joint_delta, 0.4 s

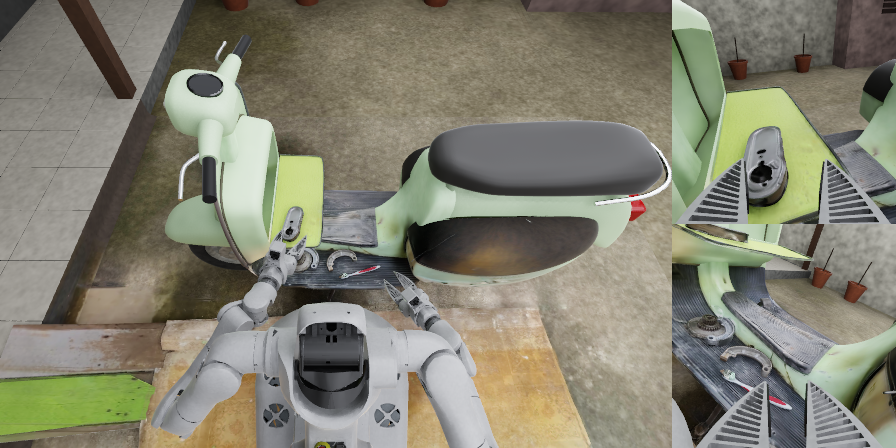R joints -114 -21 21 -140 -2 -4 26, 353 -219 201, 81 38 -44, 54 -78 32, 36. L joints 84 35 -2 -163 -46 50 31, 457 133 332, 90 -22 -38, -26 -97 -5, 75. Camera -185 -4 1423, 54 -1 -84, -1 -100 1

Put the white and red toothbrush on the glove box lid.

R624353497536502395618502 L597520465499542417451501
